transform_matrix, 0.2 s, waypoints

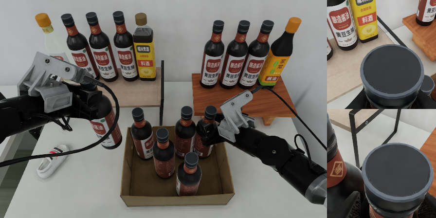R 341 -109 204, 71 47 -52, 55 -83 0, 50. L 308 177 364, 75 -40 -53, -47 -88 0, 29. Camera -1 -3 708, 61 4 -79, 2 -100 -4
right matrix: 0.436 0.553 0.710 0.341 0.292 -0.833 0.469 -0.109 0.851 0.003 -0.525 0.204; gripper: 0.050
left matrix: 0.470 -0.471 0.747 0.308 -0.247 -0.882 -0.401 0.177 0.847 0.003 -0.531 0.364; gripper: 0.029

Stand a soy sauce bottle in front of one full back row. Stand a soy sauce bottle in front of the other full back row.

right matrix: 0.334 0.685 0.648 0.345 0.372 -0.727 0.577 -0.112 0.866 0.048 -0.497 0.214; gripper: 0.051
left matrix: 0.346 -0.296 0.890 0.373 -0.147 -0.954 -0.261 0.234 0.927 -0.040 -0.373 0.447; gripper: 0.013
